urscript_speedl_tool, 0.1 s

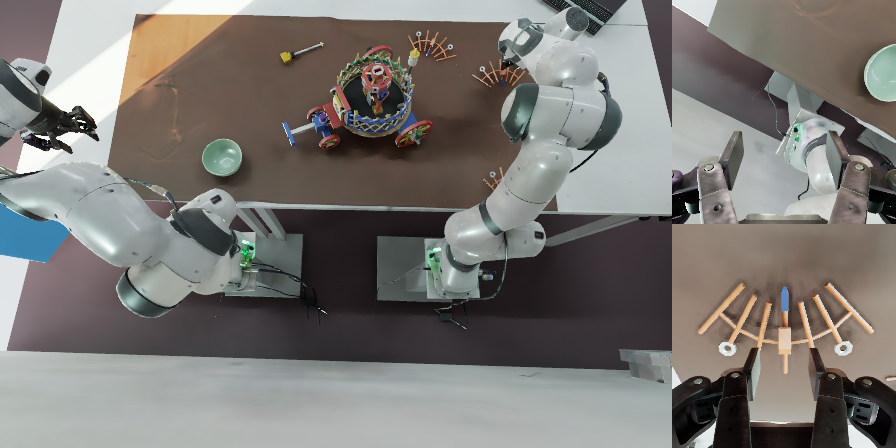R 633 1070 873, -1 94 34, -100 1 -6, 42. L -627 775 408, 1 100 1, 88 -1 48, 66. Camera 1142, 0 97 25, 100 0 0

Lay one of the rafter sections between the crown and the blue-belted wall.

speedl(in_tool([-0.002, -0.010, 0.033, 0.00, 0.00, 0.00]), a=5) # right
rq_move(137) # right
speedl(in_tool([0.000, 0.000, 0.000, 0.00, 0.00, 0.00]), a=5) # left
rq_move(65) # left
